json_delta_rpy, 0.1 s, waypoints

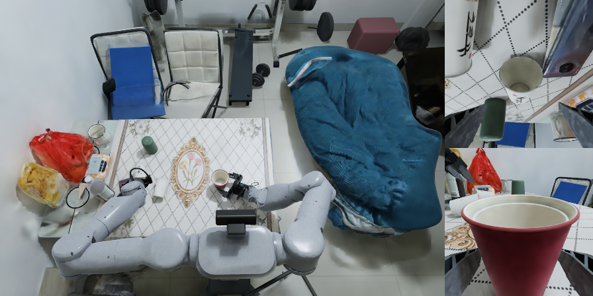R 387 47 54, 49 84 -22, 86 -51 0, 76. L 384 457 113, 60 21 -77, -31 95 2, 82. Camera -103 35 1315, 48 0 -88, -1 -100 -1

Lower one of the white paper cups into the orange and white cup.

{"right": {"position": {"x": -0.4, "y": 0.3, "z": 0.1}, "rotation": {"roll": -0.3, "pitch": 0.5, "yaw": 0.1}, "grip": 0.84}, "left": {"position": {"x": -1.1, "y": 4.1, "z": -2.8}, "rotation": {"roll": -2.1, "pitch": 4.1, "yaw": -3.2}, "grip": 1.00}}
